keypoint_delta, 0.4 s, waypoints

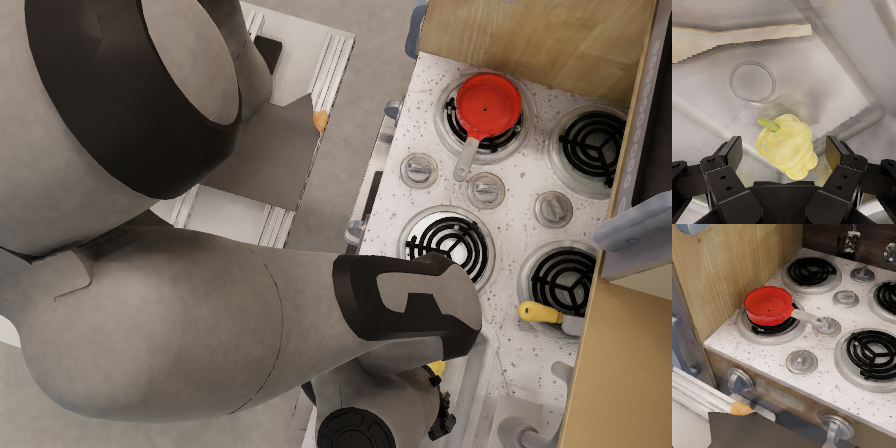R 120 871 -9, 32 93 18, -49 0 87, 73. Camera 909, 0 98 22, 100 0 0

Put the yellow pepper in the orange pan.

R500506503469499558534500442
